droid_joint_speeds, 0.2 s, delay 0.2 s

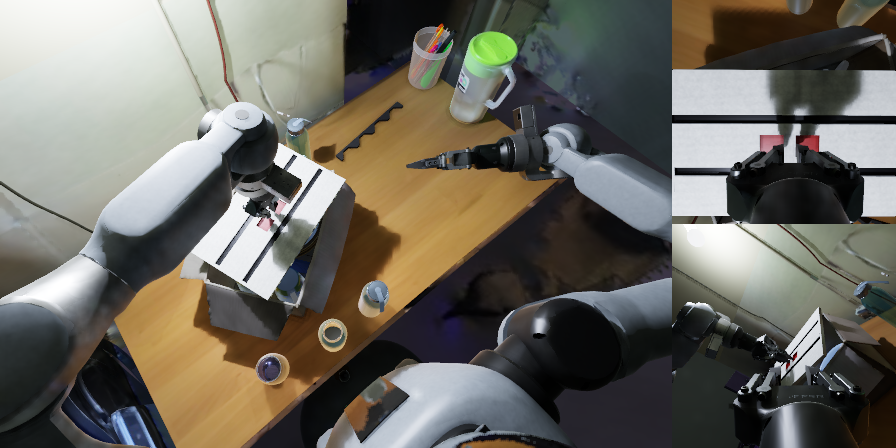R joints -154 25 99 105 106 -37 -54, 354 -363 342, 60 78 -16, 32 -42 -85, 32. L joints -42 -83 82 -77 -20 -2 75, 493 -83 251, 8 -3 -100, -34 94 -6, 16. Camera 147 11 963, 30 -25 -92, -63 -77 0

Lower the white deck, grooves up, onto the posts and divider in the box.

[0.00, 0.00, 0.00, 0.00, 0.00, 0.00, 0.00, 0.69, 0.03, -0.06, 0.02, 0.10, -0.10, 0.29, 0.06, 1.00]
